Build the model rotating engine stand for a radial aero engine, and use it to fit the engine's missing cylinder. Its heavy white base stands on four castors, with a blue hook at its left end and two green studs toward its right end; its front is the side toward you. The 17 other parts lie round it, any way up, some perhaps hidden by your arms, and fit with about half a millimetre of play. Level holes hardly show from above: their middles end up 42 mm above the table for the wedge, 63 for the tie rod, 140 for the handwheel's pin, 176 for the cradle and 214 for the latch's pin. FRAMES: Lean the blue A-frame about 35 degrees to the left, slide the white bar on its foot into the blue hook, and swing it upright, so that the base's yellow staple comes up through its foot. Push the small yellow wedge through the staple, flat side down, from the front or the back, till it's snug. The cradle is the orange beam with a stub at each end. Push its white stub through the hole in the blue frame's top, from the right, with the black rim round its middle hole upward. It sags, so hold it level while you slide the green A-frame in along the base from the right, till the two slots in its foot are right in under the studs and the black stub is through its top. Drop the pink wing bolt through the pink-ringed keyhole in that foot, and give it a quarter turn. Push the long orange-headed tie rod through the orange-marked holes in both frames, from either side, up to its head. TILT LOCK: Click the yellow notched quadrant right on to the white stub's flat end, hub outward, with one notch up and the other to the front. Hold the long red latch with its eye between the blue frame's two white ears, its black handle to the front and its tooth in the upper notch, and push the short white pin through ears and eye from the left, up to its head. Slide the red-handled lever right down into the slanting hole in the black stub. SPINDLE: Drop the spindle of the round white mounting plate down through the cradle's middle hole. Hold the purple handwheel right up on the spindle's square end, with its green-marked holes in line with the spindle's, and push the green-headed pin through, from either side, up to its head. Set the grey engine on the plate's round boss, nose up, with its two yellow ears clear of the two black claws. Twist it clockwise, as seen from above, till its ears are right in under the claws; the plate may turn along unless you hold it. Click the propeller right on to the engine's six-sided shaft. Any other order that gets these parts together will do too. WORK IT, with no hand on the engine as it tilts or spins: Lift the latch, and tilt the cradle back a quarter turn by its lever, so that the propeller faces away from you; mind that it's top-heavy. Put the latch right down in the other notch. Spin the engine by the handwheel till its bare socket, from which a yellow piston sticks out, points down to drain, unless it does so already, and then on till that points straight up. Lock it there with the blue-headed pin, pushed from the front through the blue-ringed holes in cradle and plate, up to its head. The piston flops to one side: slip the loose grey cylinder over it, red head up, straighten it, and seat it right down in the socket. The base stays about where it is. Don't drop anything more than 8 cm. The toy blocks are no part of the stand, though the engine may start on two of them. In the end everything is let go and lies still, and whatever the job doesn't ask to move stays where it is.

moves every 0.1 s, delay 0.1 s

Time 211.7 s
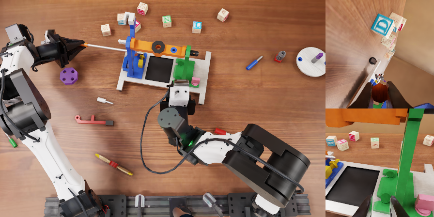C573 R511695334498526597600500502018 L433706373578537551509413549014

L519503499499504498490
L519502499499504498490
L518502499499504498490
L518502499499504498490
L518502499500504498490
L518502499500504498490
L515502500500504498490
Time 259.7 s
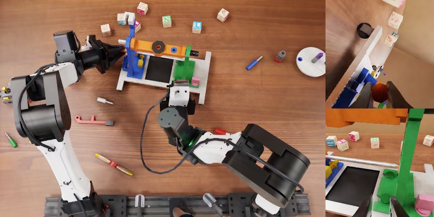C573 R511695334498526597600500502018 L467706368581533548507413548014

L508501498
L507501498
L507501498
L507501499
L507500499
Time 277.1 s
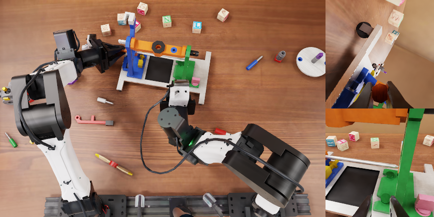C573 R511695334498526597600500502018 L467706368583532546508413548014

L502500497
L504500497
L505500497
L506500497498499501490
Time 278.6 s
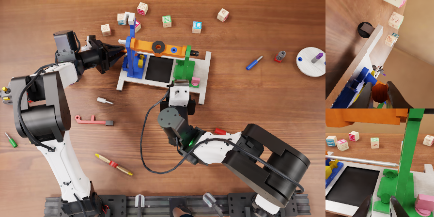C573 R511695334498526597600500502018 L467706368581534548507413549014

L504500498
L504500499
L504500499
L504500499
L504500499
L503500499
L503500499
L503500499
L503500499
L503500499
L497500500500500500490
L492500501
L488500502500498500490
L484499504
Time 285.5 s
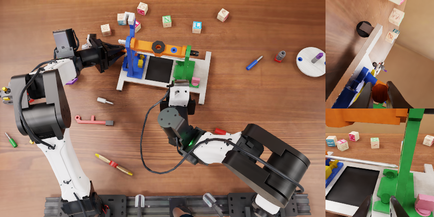C573 R511695334498526597600500502018 L467706368584532544508413548014

L489499502
L489498502
L489499502
L489499502
L489498502
L489498502
L489499502
L489499502
L489499502
L490499501
L491499499
L493499499
L495500499
L497500498
L498500498
L499500498
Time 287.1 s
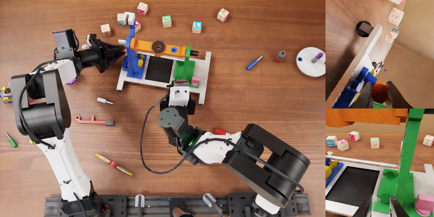C573 R511695334498526597600500502018 L467706368584531544508412547014

L501500497498499500490
L502500497
L503499497
L505499497498500500490
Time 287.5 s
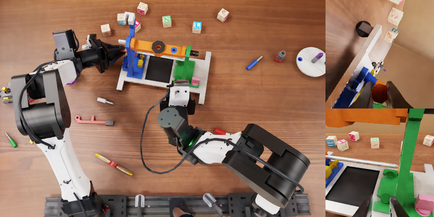C573 R511695334498526597600500502018 L467706368584531545507412547014

L506499496
L506499496
L506499496
L506499497
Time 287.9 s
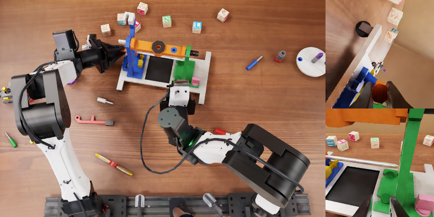C573 R511695334498526597600500502018 L467706368584531545507412547014

L506499497
L506499497
L505499497
L505499497
L505499498
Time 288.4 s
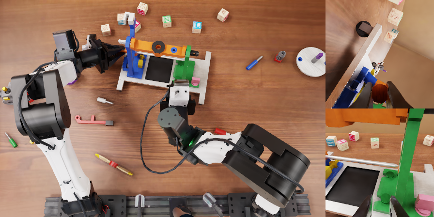C573 R511695334498526597600500502018 L467706368584531545507412548014

L505499498
L505499497
L505499497
L505499498
L505499498
L505499498
L505499498
L505499498
L500499499
L494498500500500499490
L490498501
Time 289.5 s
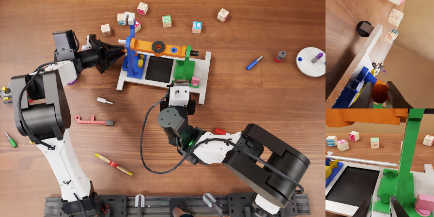C573 R511695334498526597600500502018 L467706368583532545507413548014

L487498502501499500490
L487498502
L484499503
L481499503
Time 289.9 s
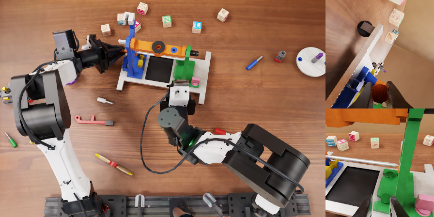C573 R511695334498526597600500502018 L467706368583532545507413549014

L482499503
L482499503502498499490
L482499503503498499490
L482499503502499499490
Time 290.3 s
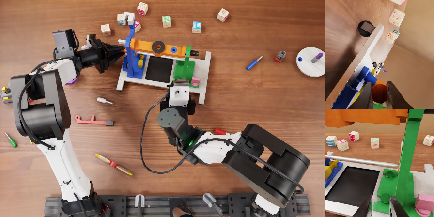C573 R511695334498526597600500502018 L467706368583533544508414550014

L482499503501500498490
L482498504502501498490
L482499504502501498490
L482499504503501498490
L482499504503500498490
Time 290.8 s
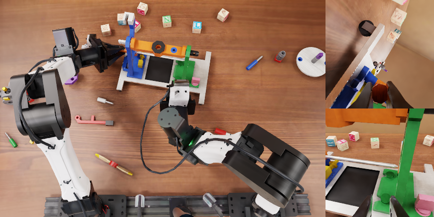C573 R511695334498526597600500502018 L467706368584534542509415551014

L482499504504499498490
L482499504504499498490
L484500503503499498490
L486501503
L487501503
L488501503
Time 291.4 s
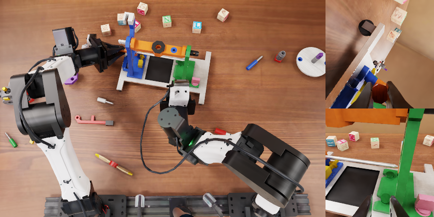C573 R511695334498526597600500502018 L467706368584533542509414551014

L489501503
L490501502
L490501502
L490500502
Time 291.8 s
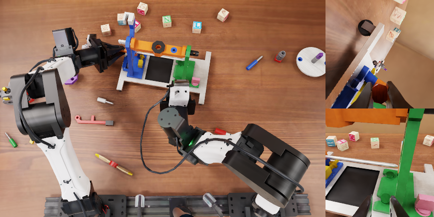C573 R511695334498526597600500502018 L467706368585533542508414550014

L490500502
L490500502
L491501502
L490501502
L490501502
L491501502
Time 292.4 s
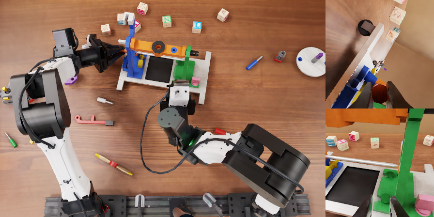C573 R511695334498526597600500502018 L467706368585532542508414550014

L491501502
L490501502
L491501502
L491500502
L491501502
L492501501500500500490
L493500500
L495499501
L496499501
L498499500
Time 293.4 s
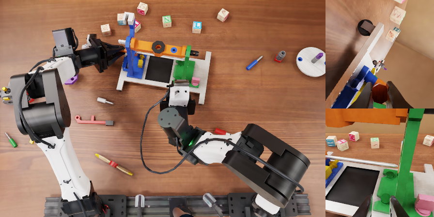C573 R511695334498526597600500502018 L467706368585532542508414550014

L500499500
L501500499
L503500499
L504500498
L505500498500501500490
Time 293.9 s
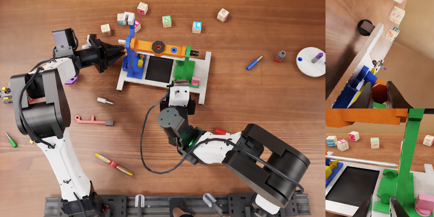C573 R511695334498526597600500502018 L467706368585531543507413549014

L506499498
L507499498
L507499498
L507500498
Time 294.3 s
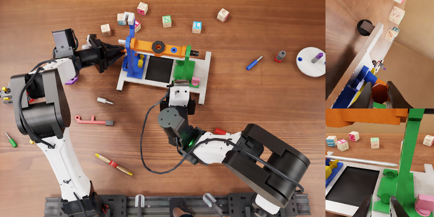C573 R511695334498526597600500502018 L467706367585531543507413549014

L507499498
L507499498
L507500498
L507500498
L507500498
L507500498
L507500498
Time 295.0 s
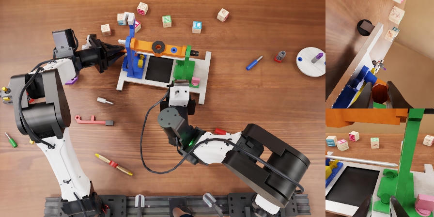C573 R511695334498526597600500502018 L467706367585531543507413549014

L506500498
L507500498
L506499498
L506499498
L506499498
L502500500
L497500501499500501490
L494500502
L492501502500499501490
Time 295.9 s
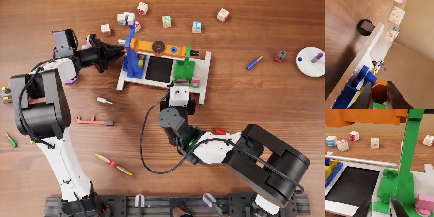C573 R511695334498526597600500502018 L467706367585532543508414550014

L492502502
L493503501
L494504502
L495505503
L495506503501500501490
L496506504
L496505506
L496504507
L496503508
L496502508
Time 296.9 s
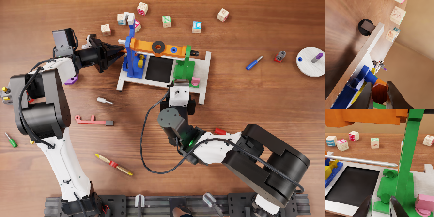C573 R511695334498526597600500502018 L467706367585532542508414550014

L496501508
L496499508
L495498507
L494497506
